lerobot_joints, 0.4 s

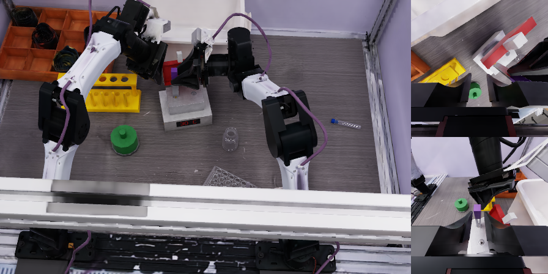R joints 20 123 86 22 -71 -11, 430 23 184, -3 100 -6, 100 3 -5, 30. L joints -21 129 125 -62 16 2, 454 90 144, 28 -39 -88, -46 -85 24, 40. Camera -391 -88 1284, 50 2 -87, 5 -100 0
{"right_j1.pos": 19.6, "right_j2.pos": 122.7, "right_j3.pos": 85.8, "right_j4.pos": 22.3, "right_j5.pos": -71.3, "right_j6.pos": -10.8, "right_grip.pos": 34, "left_j1.pos": -20.6, "left_j2.pos": 129.0, "left_j3.pos": 124.8, "left_j4.pos": -61.6, "left_j5.pos": 16.0, "left_j6.pos": 1.7, "left_grip.pos": 46}

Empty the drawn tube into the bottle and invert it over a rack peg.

{"right_j1.pos": 19.6, "right_j2.pos": 121.1, "right_j3.pos": 85.7, "right_j4.pos": 22.8, "right_j5.pos": -71.3, "right_j6.pos": -10.6, "right_grip.pos": 35, "left_j1.pos": -20.6, "left_j2.pos": 129.0, "left_j3.pos": 124.8, "left_j4.pos": -61.6, "left_j5.pos": 16.0, "left_j6.pos": 1.7, "left_grip.pos": 47}
